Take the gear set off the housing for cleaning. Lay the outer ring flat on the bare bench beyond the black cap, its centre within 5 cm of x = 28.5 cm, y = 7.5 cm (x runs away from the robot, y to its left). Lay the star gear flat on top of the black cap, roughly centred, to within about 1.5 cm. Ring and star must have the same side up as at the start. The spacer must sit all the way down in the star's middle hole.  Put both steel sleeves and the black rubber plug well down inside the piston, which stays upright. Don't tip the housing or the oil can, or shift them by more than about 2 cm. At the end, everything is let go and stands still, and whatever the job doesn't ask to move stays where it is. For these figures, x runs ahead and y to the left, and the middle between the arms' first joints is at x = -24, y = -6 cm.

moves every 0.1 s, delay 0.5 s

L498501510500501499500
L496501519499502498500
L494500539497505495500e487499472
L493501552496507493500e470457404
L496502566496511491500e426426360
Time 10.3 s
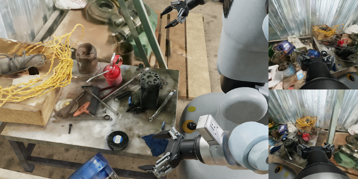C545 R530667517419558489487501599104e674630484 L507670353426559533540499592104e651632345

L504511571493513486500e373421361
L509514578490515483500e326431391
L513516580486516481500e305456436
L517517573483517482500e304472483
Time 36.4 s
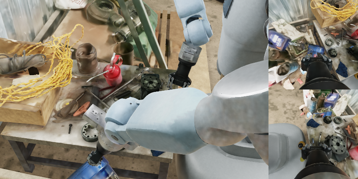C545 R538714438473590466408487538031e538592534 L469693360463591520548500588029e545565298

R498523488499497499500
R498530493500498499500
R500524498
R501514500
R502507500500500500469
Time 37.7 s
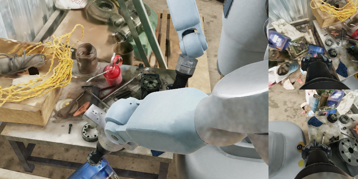C545 R537725434475590465407488534013e534600527 L469693360463591520548500588029e545565298

hold
R500490501
R500479501
R499458499
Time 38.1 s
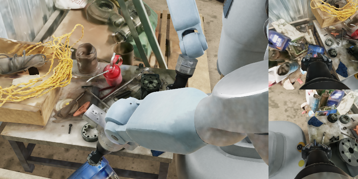C545 R537725434476591465407488534013e534599527 L469693360463591520548500588029e545565298

R498443498
R495434498
R493432502
R478438512499502501490
R465446521500505501490
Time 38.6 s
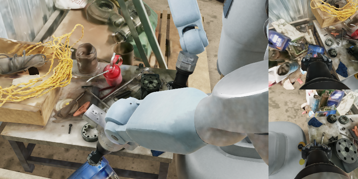C545 R538720435477591466406488533013e535595529 L469693360463591520548500588029e545565298

R451459531501512500490
R447469535501517499490e525460512
R441479539502521499490e517468505
R440484541503523499490
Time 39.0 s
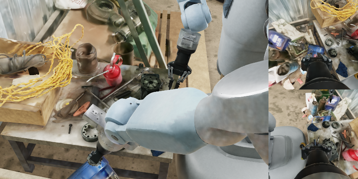C545 R535695437477591466407489534013e540577537 L469693360463591520548500588029e545565298

R440490542502525498490
R438492542502526498490
R438496543502527497490e493489490
R438498542501527497490e487488485
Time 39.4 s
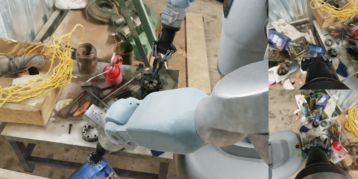C545 R518680450474593472415492551013e551560545 L469693360463591520548500588029e545565298

R438501545501528497490
R439504546500528497490
R440508544500525497490
R440510544500524497490e477507480
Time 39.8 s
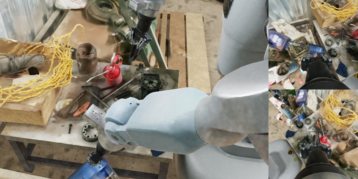C545 R496677467472595485438495579013e553556545 L469693360463591520548500588029e545565298

R442513543499521497490e475511478
R442516546499519498490
R450528542500514499490
R456537535501508500490
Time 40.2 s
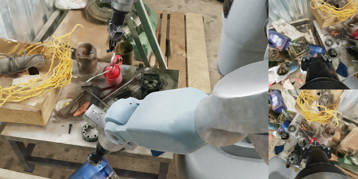C545 R474678484475597495473498596013e546554539 L469693360463591520548500588029e545565298

R477545520501504500490
R491546510
R500541503
R501535502
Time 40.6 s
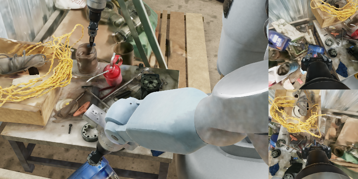C545 R452685500479598499501501600013e537560531 L469693360463591520548500588029e545565298

R499528502e492514487
R500525502e492511486
R499513503
R500505504
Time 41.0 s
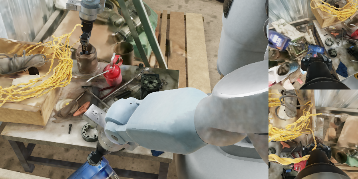C545 R443702506479598501506501600013e530574525 L469693360463591520548500588029e545565298

hold
hold
hold
R500500500500500500514
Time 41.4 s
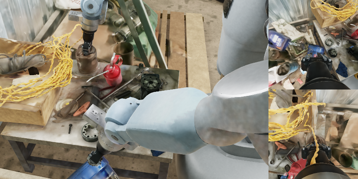C545 R444713506479598501506501600013e527580521 L469693360463591520548500588029e545565298

R500500500500500500508
R500500500500500500505
hold
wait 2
R500489500
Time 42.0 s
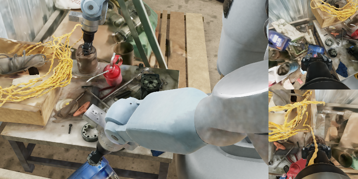C545 R443714507479598501506500600014e527580520 L469693360463591520548500588029e545565298

R500479500
R498457501
R499443500
R507438489499493501500
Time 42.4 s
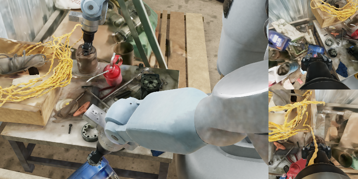C545 R443714507479598501506500600020e527580521 L469693360463591520548500588029e545565298

R519443479498486500500
R535458464496478499500
R542470456496472499500e518462507
R548483453496470497500e512467499
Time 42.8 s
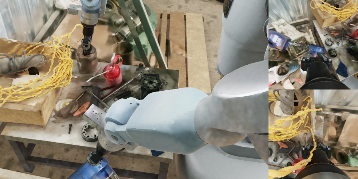C545 R444706507480598501506500600020e528574522 L469693360463591520548500588029e545565298

R544487458497469498500
R543495460497470497504
R542499461497470497500
R539505461498470497505e492486481
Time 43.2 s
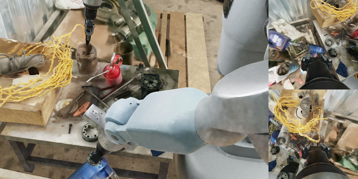C545 R452682497480598493482503598020e536556529 L469693360463591520548500588029e545565298

R539509462498470496500e486486472
R537518467499469496500
R535525469499470496500
R533539471499470496500
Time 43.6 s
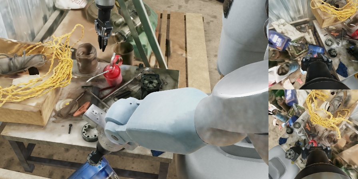C545 R470678479489598481440509580022e539547528 L469693360463591520548500588029e545565298

R529548474500470496500
R521555483501475496500
R512556488500478497500
R505544497500486498500e489548497
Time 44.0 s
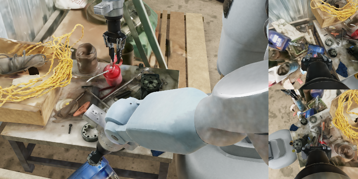C545 R485683463504597477411514544025e534546519 L469693360463591520548500588029e545565298

R501531500501492499500e496541509
R497514498
R499503497
R498499499
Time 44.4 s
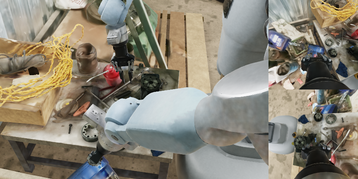C545 R495703453518596481402519504025e523557507 L469693360463591520548500588029e545565298

hold
hold
hold
hold
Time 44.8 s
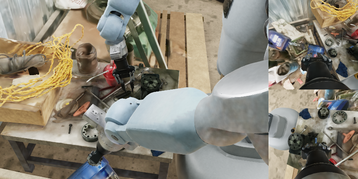C545 R497714453522596484402521493025e521570506 L469693360463591520548500588029e545565298

hold
R500508498500500500506
R501516497500499500506
R503525497499499499505e500529504
R501529499e502535507
R502522499
R501512499
R499505500500500500468
R500502499500500500468e502506504
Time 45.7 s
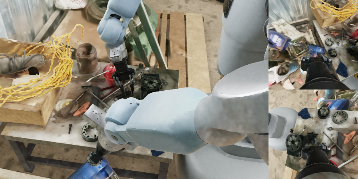C545 R496718452522596484402521492030e520573505 L469693360463591520548500588029e545565298

R501501499500500500479e502505504
R502501499500500500484
R502501500500500500484
R502501500500500500484
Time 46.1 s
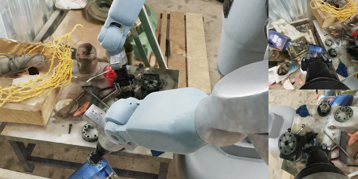C545 R497725452522596484403521492026e521582507 L469693360463591520548500588029e545565298

hold
hold
hold
hold
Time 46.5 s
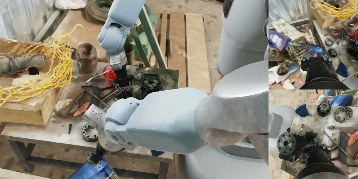C545 R496725451522596484403521492016e521583508 L469693360463591520548500588029e545565298

R501490501
R501480501
R497459500
R497444498e510469522
R491435503499503501490e515466528
R488435507499505501490
R477441518500516503490
R470448523500526504490
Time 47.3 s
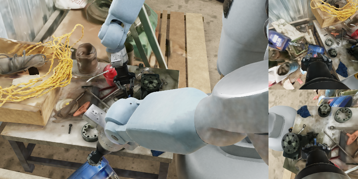C545 R497720452522596484403521492016e522579510 L469693360463591520548500588029e545565298

R468461530500529504490
R468469527500528505490
R468477529501529504490e515477510
R469480527502530504490e507463493
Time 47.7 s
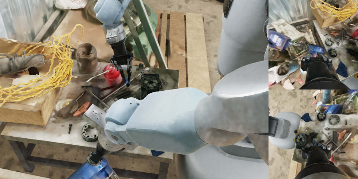C545 R494695455520596483402521501016e528565520 L469693360463591520548500588029e545565298

R465485534505529505490
R468489534504528504490
R468493534504529503490e498480485
R466495535504530503490e495483482
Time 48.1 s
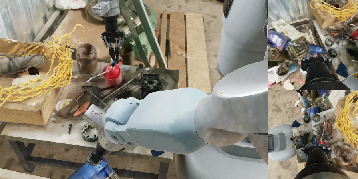C545 R482681467507597477411516542016e537558531 L469693360463591520548500588029e545565298

R464498536505529503490
R464502538505529502490
R462512538504529501490
R460520540504529501490e478520479
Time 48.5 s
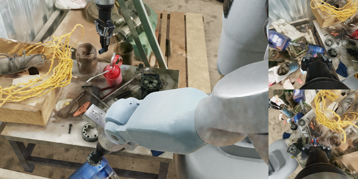C545 R469676480493598480438511578016e539547528 L469693360463591520548500588029e545565298

R467537533504522501490e477532482
R473549526504513501490
R488552513501507500490
R494544504
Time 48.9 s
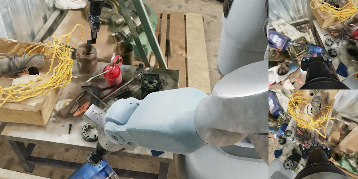C545 R456677494484598491478505597016e536546523 L469693360463591520548500588029e545565298

R497535499e496533503
R498532498e498532504
R498526499
R497522500
